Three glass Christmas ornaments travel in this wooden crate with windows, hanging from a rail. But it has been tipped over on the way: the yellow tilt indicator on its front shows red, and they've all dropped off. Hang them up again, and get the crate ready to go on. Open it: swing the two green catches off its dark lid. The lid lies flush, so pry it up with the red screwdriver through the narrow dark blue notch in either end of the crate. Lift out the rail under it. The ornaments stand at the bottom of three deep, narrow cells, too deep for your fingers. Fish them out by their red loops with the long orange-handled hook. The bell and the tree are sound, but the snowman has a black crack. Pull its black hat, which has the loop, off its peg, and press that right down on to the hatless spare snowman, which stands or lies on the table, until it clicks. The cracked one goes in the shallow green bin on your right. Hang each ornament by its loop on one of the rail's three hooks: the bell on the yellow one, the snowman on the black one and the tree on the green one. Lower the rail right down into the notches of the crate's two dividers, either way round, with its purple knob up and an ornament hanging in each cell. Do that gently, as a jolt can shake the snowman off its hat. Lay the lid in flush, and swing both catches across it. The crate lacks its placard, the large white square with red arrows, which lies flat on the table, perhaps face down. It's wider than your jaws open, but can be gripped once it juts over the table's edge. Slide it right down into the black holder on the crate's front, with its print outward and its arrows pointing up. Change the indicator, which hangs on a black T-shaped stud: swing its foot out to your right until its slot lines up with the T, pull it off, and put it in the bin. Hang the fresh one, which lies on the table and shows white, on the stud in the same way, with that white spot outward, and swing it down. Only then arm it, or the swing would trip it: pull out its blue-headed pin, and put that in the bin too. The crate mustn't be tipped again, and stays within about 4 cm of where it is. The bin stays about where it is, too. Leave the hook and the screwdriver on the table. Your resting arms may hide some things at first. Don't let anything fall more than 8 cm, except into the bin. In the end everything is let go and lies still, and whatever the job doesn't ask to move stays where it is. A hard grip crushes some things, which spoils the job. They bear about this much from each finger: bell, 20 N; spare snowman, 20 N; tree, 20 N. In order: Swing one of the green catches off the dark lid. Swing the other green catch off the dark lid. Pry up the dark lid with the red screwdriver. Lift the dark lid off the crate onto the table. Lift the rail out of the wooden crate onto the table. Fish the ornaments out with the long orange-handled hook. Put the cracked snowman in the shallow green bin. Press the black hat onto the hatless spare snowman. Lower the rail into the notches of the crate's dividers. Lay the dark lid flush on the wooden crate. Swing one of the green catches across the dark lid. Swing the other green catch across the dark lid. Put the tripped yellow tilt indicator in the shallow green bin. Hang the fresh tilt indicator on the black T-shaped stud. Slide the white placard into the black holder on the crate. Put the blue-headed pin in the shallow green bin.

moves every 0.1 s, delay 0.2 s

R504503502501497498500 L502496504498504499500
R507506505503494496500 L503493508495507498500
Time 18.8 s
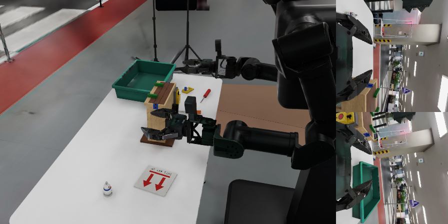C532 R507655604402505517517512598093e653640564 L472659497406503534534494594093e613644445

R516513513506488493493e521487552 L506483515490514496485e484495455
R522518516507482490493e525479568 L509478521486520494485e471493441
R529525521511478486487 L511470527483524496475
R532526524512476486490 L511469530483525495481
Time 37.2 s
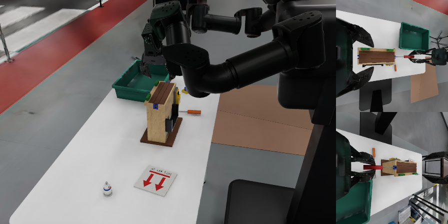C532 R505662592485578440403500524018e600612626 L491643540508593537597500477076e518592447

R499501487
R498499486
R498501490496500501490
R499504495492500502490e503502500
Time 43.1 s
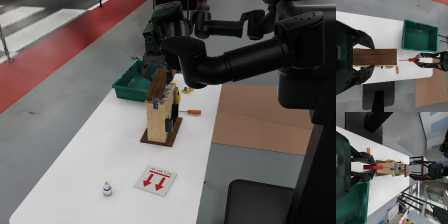C532 R509662598480561423403500525018e606614626 L485648540505596527598500482063e517589456

R543537527507505497490 L449510469500491500490
R543537527506505496490 L451517469500491500490
R544537527506504496490 L458528471500492500490
R543537527506504497490 L462536471500492500490
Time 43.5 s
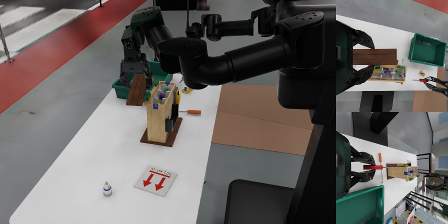C532 R524675609477568431405500531018e619611630 L465652529502596527600500493063e517589452

R544538528507505496490 L472544471500493499490
R544538528507505496490 L479547473500494499490
R540536524505504496490 L487551475500494499490
R536535522505504496490 L491553476500495500490
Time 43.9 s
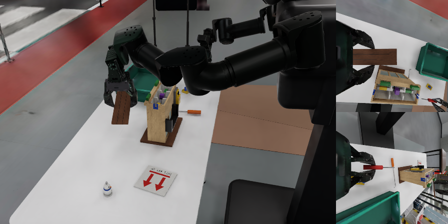C532 R540689620475575439407499537018e629607631 L452668517499596528600501502063e519595452

R522529513503503498490 L497554476500496499490
R511523506 L501554476500496499490
R503519500 L503551479500497499490
R500516500 L505548482500498499490
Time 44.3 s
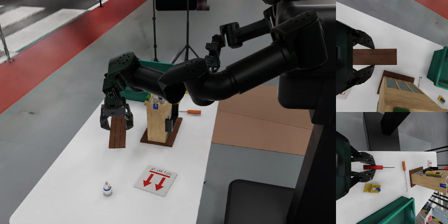C532 R549701625475578443409500540018e632608630 L449691507496596527600501508063e522604453

R499509500 L503535489
R499503499 L502526495
L499517500
L500515500
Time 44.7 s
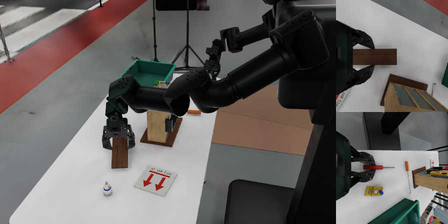C532 R549704625475578443409500541018e631611629 L450704503497596527600501509063e524609455

L500509499
L500503498
L500501498
L500501498
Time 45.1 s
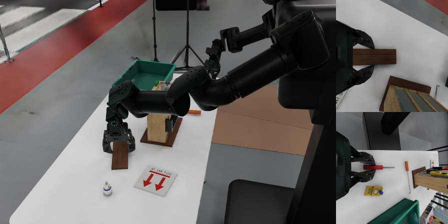C532 R549704625475578443409500541018e631611629 L450707504497596528600501509063e525610458

L500501499
L500501499
L500501498
L500501498
L500501499
L500501499
L500501498
L500501498
L500501499
R500500500500500500523 L500501499499499500514
R500500500500500500523 L500501498499499500512
R500500500500500500519 L500501499500500500510
R500500500500500500508
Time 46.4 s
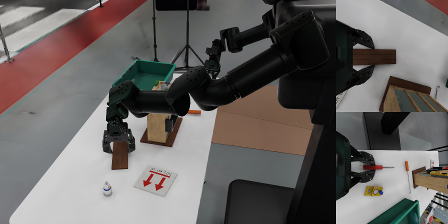C532 R549704625475578443409500541032e631611629 L450707503497596527599501510070e525610458

hold
hold
hold
hold
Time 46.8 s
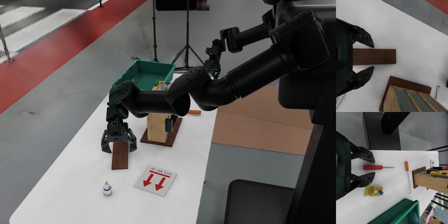C532 R549704625475578443409500541039e631610629 L450708503497596527599501510074e525610457

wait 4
R502494505 L500493497
R504488509 L501485495
R500475508502499499500 L502469497501502500500
R494466502503498499500 L505458502502504500500
R480465487504497499510 L506449513504507502494
R471470473505496498510 L509447522505510503494
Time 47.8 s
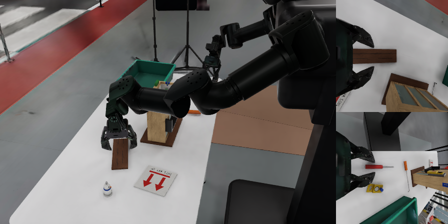C532 R548695628475579444408500540039e632606631 L452698502498596528600500508074e524608449

R464469465504495499513 L513447524505511503490
R462468465504495500509 L515447522505510503492
R461468465504495500512 L518448520504509502490
R461467464504495500508 L521449520503509502493
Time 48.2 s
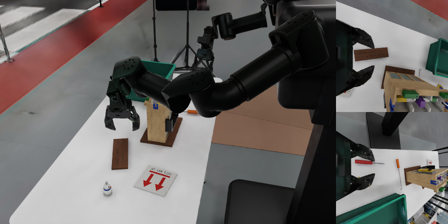C532 R536684617481584449407501536053e628602634 L457677510499594534600503494065e524603440

R459467464504496501511 L524450520502509502489
R459467463504495501508 L527452519501508502492
R460467463504495500512 L531456522500506501488
R460466463504495500509 L534459525498506501491
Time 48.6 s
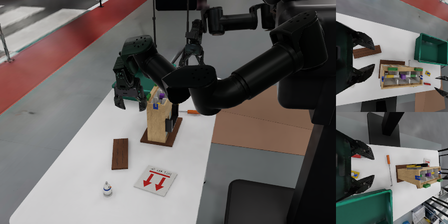C532 R522673603486588454405501531064e616606632 L467658517501593537598505483054e522597436

R462467465504496500511 L537469531496505500487
R464470468504496500507 L540477536495504500491
R474478476503497500506 L538490538493503499488
R482485484502498500500 L533499538493502499492
